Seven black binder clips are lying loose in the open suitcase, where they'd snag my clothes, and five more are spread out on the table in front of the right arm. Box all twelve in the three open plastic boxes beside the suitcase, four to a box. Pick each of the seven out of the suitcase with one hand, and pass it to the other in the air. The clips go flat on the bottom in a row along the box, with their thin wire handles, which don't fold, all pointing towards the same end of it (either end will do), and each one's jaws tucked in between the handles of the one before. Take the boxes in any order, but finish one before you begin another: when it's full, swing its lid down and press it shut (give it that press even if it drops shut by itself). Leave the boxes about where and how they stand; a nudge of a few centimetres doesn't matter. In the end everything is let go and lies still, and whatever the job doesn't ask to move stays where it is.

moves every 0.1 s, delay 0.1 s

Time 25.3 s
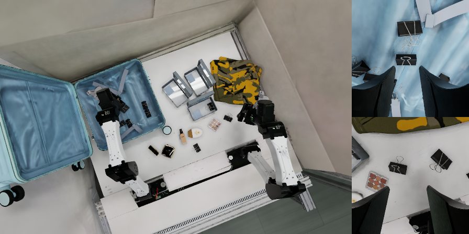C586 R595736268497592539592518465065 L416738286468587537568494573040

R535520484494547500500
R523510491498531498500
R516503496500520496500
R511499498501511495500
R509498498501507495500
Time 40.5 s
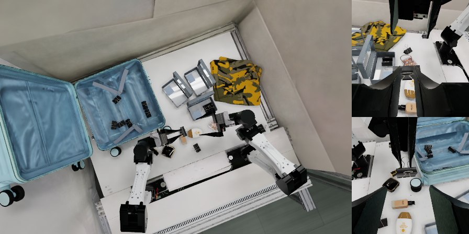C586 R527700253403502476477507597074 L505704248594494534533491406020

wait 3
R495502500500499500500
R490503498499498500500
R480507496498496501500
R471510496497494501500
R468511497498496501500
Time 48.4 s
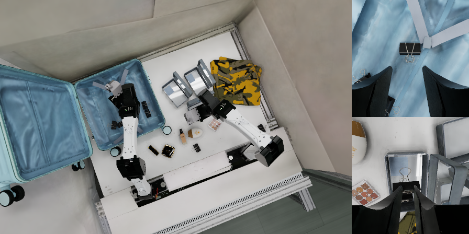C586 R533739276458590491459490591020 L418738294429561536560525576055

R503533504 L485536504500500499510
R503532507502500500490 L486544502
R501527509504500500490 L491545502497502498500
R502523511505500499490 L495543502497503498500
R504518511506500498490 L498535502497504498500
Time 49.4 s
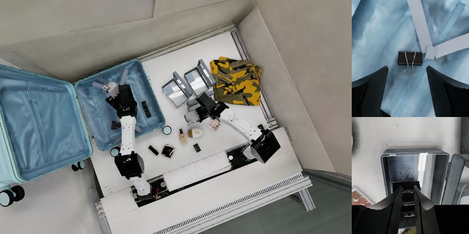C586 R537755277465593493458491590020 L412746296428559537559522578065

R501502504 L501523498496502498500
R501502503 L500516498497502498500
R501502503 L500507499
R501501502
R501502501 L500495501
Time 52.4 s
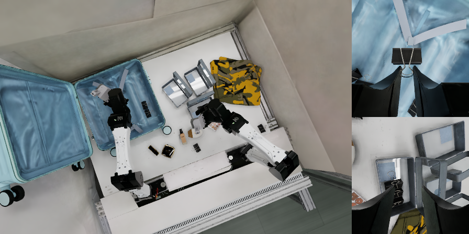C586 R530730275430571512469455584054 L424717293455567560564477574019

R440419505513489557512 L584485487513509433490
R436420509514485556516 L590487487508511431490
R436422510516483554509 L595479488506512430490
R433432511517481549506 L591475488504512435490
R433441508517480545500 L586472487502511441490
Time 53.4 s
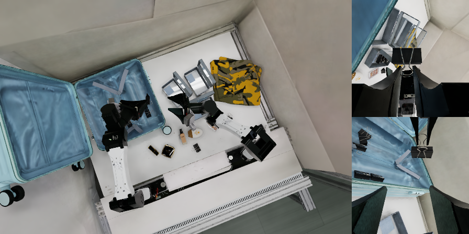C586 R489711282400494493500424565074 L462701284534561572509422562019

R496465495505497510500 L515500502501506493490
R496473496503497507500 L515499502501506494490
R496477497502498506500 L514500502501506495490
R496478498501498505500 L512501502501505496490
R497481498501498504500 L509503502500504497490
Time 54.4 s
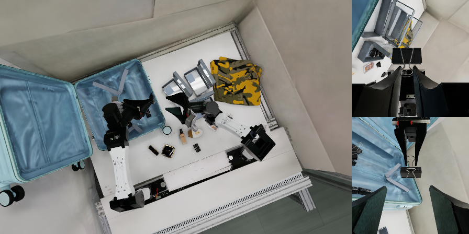C586 R488703281402486488504421562074 L466699285541556571508420559019

L498506501
L498503500
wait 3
R495499501
R490499501
R479500503
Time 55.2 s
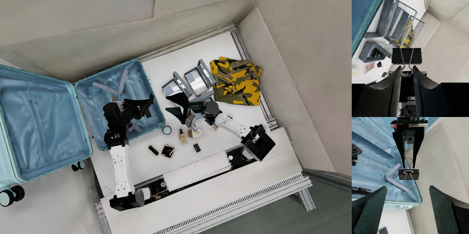C586 R487702281402485488504421561074 L466701285542557571507420560019

R470504505499500500500
R465512509
R466520512496502497500
R473522513496503496500
R478518512497504496500
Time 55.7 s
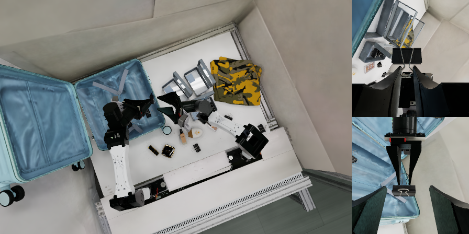C586 R476699281403483484504420560074 L466701285541557571508420560019

R485515510498504497500
R490515509498504497500
R494516508498503497500
R495517508498503497500
R496516508499503497500
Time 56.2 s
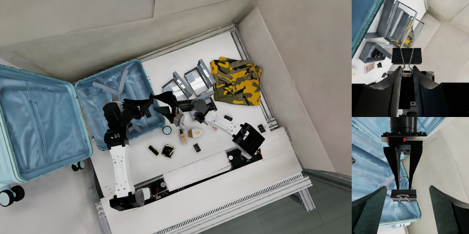C586 R474699281403483485504421561074 L466701285541557571508421560019

R496516508499503497500
R496514507499503498500
R498509505
R499503502
R500498500
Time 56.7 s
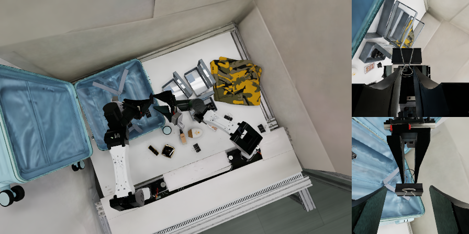C586 R473704284402486488504422562074 L466701285541557571508421560019

R500496499
R500496498
R500496498
R501497498
R501497499
R501497499
R501497499
R501497499
R501497499501499500460
R500497499501499500460
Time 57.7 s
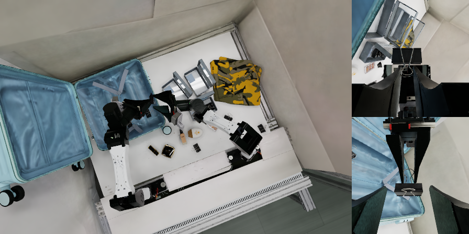C586 R473704284402485489504422562064 L466701285541558571507421561019

R501497499500499500460
R501498499500499500472
R501498499500499500476
R501499499500499500488
R501498499500499500489
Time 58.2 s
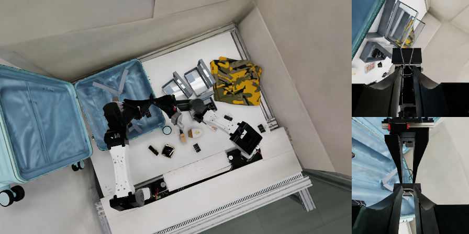C586 R473703284402485489505422562019 L466701285541558570508421561019

R500499499500499500489
R500499499500499500489
R500498498
R500499498 L500499500500500500521
R500499498 L500498500500500500521
R503498498 L497496498500500500519
R506498500 L494495496
R516493497499502498490 L480496491500501505500
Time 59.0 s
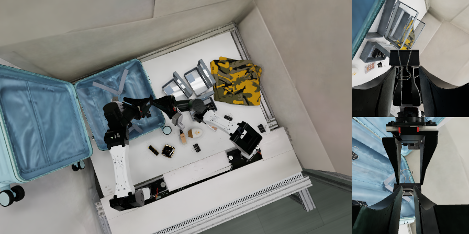C586 R472704282402486486502421562019 L466701285541558570508421561039

R525488492498503496490 L466497486499501511500
R542483485495504489490 L446510485496503525500
R553481482493506482490 L434523486494506538500
R563494483489506474490 L428543484487511548500
R567513484485507467490 L425564479480515553500
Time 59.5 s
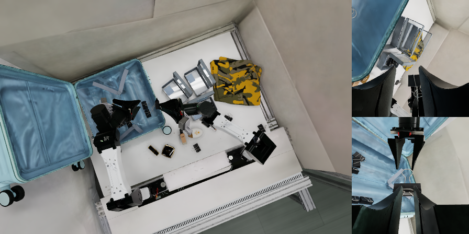C586 R485690275401493487497423563019 L448702282525567570530426560039

R570546487479506460490 L422573470472519554500
R570573488473505454490 L420570462468523555500
R571593490468502451490 L423563457467525550500
R573596490465500451490 L427558456466525546500
R567596491464498455490 L444546463472520534500
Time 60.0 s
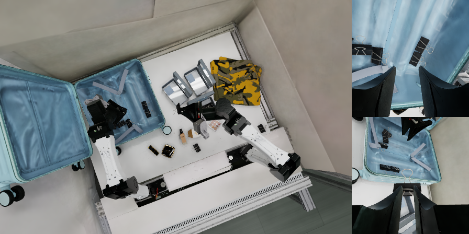C586 R511700272406532490473446580019 L424727273491590543576478561039

R562597491462496459490 L459538471478515524500
R545601494463494466490 L476526478484509514500
R534600496464494471490 L485518485490505508500
R521573494473495481490 L489512491494502505500
R512545494481496489490 L492511493495500503500
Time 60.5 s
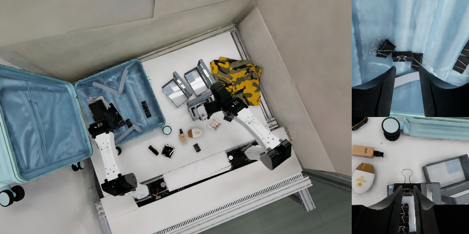C586 R526732274425560471459494591019 L415734267479593531586502552039

R506519493489497496490 L493509494496499502500
R504507494493498500490 L494508495497499502500
R504506494494498500490 L495508496497499501500
R505508494494499499490 L497508497497499500500
R505508494494499499490 L499505499
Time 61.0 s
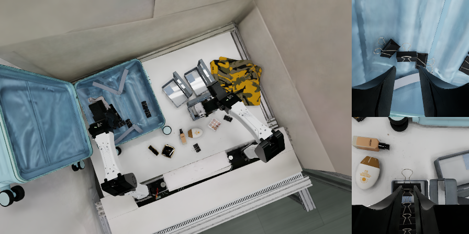C586 R527735274428561467457498590019 L414736266477593528585506552039

R504508495494499499490
R504508495494499499490 L501498500
R503507496495499499490 L501496500
R502503497 L501496500
L501496500
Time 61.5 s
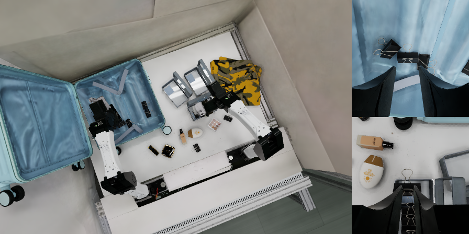C586 R528737272429560463456504590019 L413738266477593527585506552039

R499498500 L501496500
L501496500
R499499501 L501496500
L501496500
L500496501
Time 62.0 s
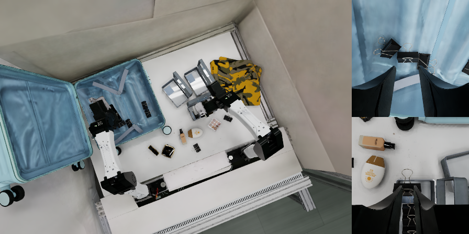C586 R528737272429559462456504590019 L414738265477594526585506552039

L500496501
L500496502
L500497501
L500497501
L500498501
L500498501
L500498500
hold
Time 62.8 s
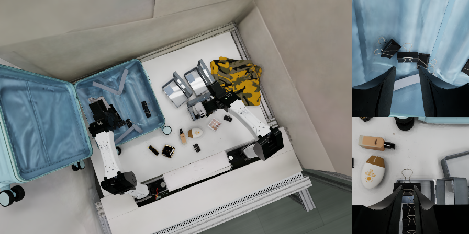C586 R528737272429559462456504590019 L413737266477594527585506552039

hold
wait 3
R500502501501501501490
R500504501503501502490
R502511503504502504490
R505518502503502505490
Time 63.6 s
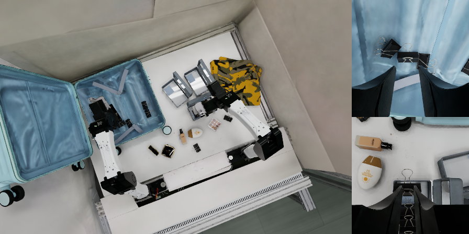C586 R527738273427559464456501590019 L413737265477594527585506552039

R508520503502502506490
R509517506502502507490
R509513507502501507490
R510512505501499505490
R510510503501499504490
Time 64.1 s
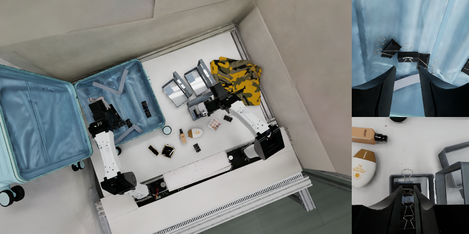C586 R530745275424556468459497591019 L413737265477593527585506552039

R510511501
R509511498
R507511496498498500490
R506511495497498500490
R505511494496499499490
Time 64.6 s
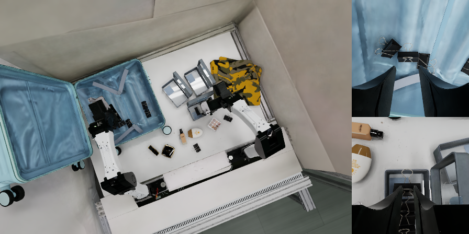C586 R532745277422555469458493591019 L413737265477593527585506552039

R505510494496499499490
R505508493496499499490
R505508493496499499490
R505508494496500499490
R504506494496500499490
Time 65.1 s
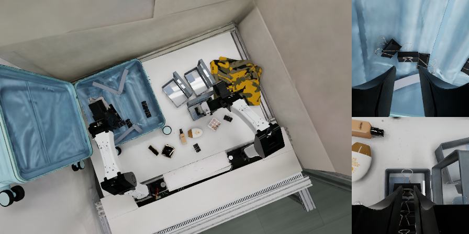C586 R533746277423555467458494590019 L413737265477593527585506552039

R503504495
R501501497
hold
hold
hold
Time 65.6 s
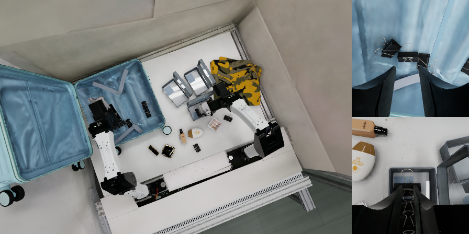C586 R533747276423554466458497591019 L413737265477593527585506552039

hold
R500501501
R501502502
R502504503
R503507504499501499490
R502510504500501498490
R501512503500501497490
R500512503502500497490
R499512504503500497490
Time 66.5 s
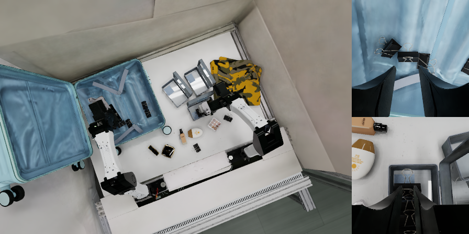C586 R534750276424554465458500591019 L413737265477593527585506552039

R499510504503500496490
R499508504504500496490
R498508504506500492490
R497508504507500489490
R497509504509501485490
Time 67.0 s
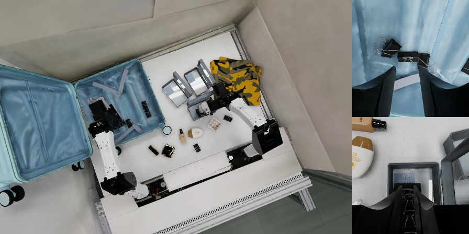C586 R535752276425557466458500591019 L413737265477593527585506552039

R496508503510501483490
R496506506511502482490
R499507508512502479490
R500508509513503478490
R502509509513503477490
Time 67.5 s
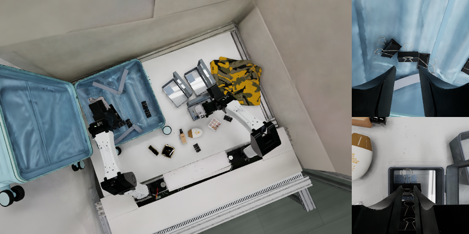C586 R532754274434568468456501590019 L413737265477593527585506552039

R501508508513503478490
R501508507513503478490
R501507507512503480490
R501506507510503483490
R503504508508503487490
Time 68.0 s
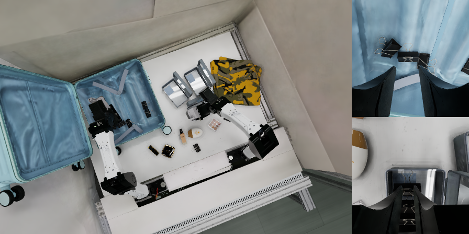C586 R530754274448581475456500590019 L413737265477593527585506552039

R503503508506503490490
R504503509505503492490
R503503509504503493490
R503503508504503494490
R502502508504503494490
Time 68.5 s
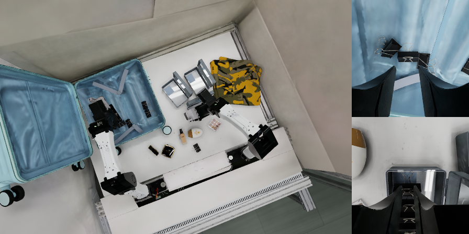C586 R531755274450583476457500590019 L413737265477593527585506552039

R502502507504502495490
R502502507504501496490
R502502506503501497490
R502501505
R501501503
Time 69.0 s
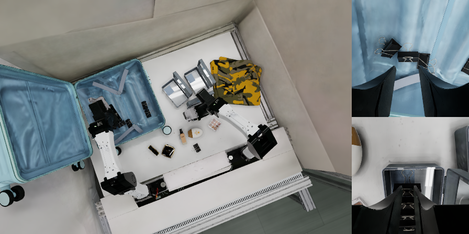C586 R531755275454586479458500591019 L413737265477593527585506552039

hold
hold
hold
R499500500501499501517 L500505500501499501515
R499500500500499501517 L500509499501499501515
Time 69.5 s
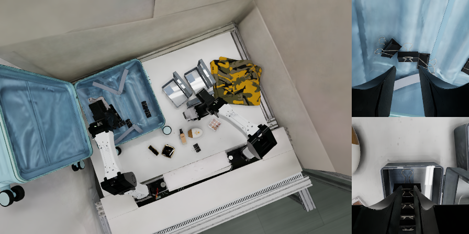C586 R531755276455587480459499591020 L413737265477593527585506552042

R499499500500499501515 L500518498502498501523
R497496499 L498519500504498502513
R497492497501499503500 L496518504506498502509
R496487496502498504500 L494515508507498503500
R496474495505498506500 L493509511507498503500
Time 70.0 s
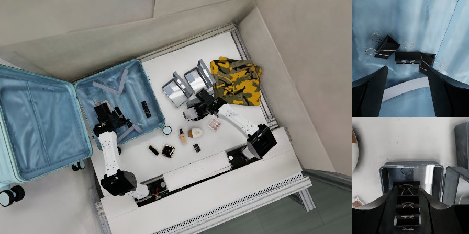C586 R532755276455587481459499591035 L415748261478595523585507552065

R496462493507498509500 L493505511507498503500
R496447492509498510500 L494500510506498503500
R496436490510498510500 L495498508505498502500
R499428493509499507490 L496496507504498502500
R500424497508500505490 L496495506504498502500
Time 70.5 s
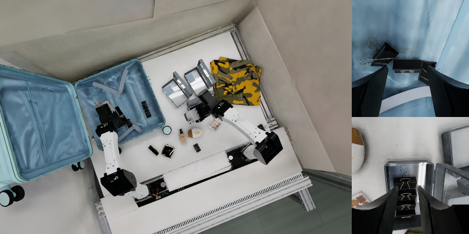C586 R531743275450586487458489590033 L414751263477594527585506552065

R501419514508502504476 L497495505503498501500
R505420525508502502483 L497495504503498501500
R508440544507502501479 L497495503
R511466560504502499491 L497495503
R510507562500502496500 L498495502
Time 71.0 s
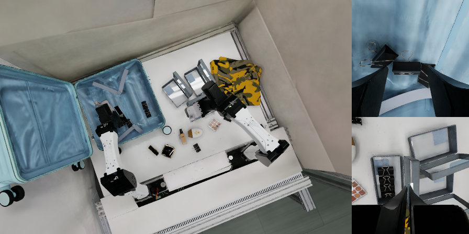C586 R529715289445584501461474588000 L413751264476593528584505554065

R506530554497500496500 L499496501
R501537532498498498500 L499497501
R497532519501497501500
R498523506503497504500
R501523497504498505500
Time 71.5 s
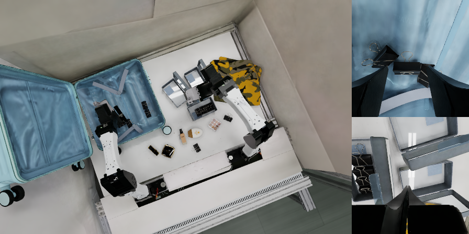C586 R530731302452588497461482590000 L413750264476593529584505554065

R506515484504499505500
R509497476505499507500
R510478470508499509500
R509469468509499510500
R510479465508499509500
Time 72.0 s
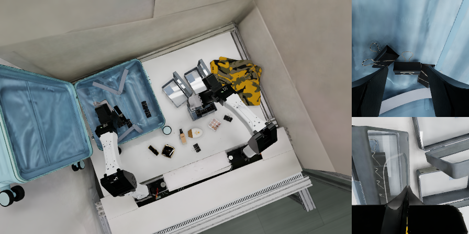C586 R537740292453588495460484590000 L413750264476593529584505554065

R509492463506500507500
R508507464504500505500
R507514469503501505500
R504516479504501506500
R501516486504501506500
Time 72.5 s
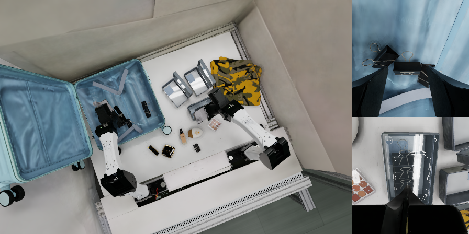C586 R544746277453588494458484589000 L413750264476593529584505554065

R497511494505501507500
R495511496504501506500
R495514496502501504500
R496517496
R498517494
